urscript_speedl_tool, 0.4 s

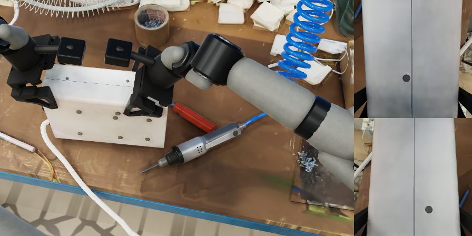R -86 711 468, -62 78 5, 8 0 100, 80. L -233 703 479, 32 95 -3, -8 0 -100, 80. Camera 862, 0 86 50, 100 0 0

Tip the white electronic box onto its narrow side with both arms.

speedl(in_tool([0.008, 0.005, 0.016, 0.00, -0.09, 0.01]), a=5) # right
rq_move(145) # right
speedl(in_tool([-0.026, 0.001, 0.020, 0.00, -0.04, -0.02]), a=5) # left
rq_move(145) # left
